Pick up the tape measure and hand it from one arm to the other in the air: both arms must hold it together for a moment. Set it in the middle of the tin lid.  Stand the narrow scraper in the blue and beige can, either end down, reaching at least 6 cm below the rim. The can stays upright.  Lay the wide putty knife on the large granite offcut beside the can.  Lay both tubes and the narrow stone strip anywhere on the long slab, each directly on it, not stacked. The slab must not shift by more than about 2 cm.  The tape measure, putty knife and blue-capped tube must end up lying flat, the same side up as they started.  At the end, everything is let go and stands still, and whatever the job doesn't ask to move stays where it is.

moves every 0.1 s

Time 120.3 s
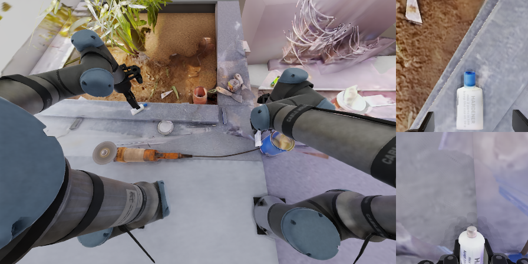C568 R577661313498596474599500489028 L417642350500600500551500414087

R499500500500499500472
R499500500500500500472
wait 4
R498495500
R496491500
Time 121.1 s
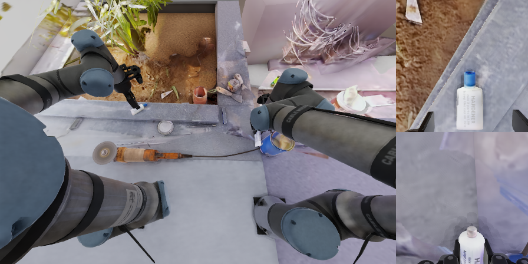C568 R576661313498597474599499489028 L417642350500600500551500414087

R494486500
R492483500
R491480501
R491480501
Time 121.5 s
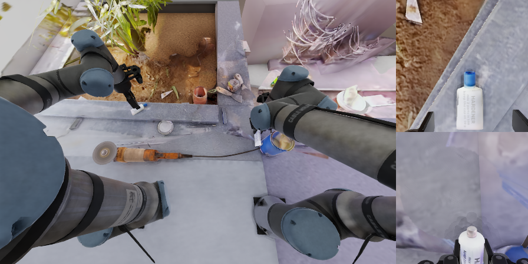C568 R575658313498596474599499489028 L417642350500600500551500414087

R491479501
R491479501
R491479501
R491479500
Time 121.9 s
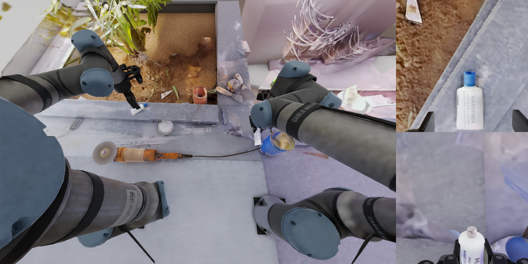C568 R573653313498596474599499489028 L417642350500600500551500414087

R493484501
R495488501
R497492501
R498495501
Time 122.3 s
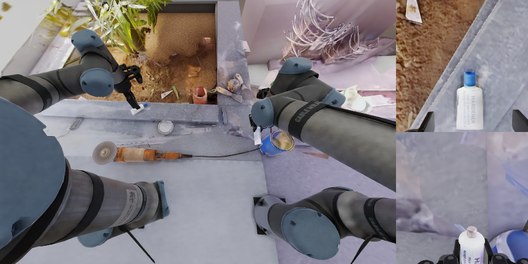C568 R572650313498596474599499489028 L417642350500600500551500414087

R499497501
R499497501
R499498501
hold
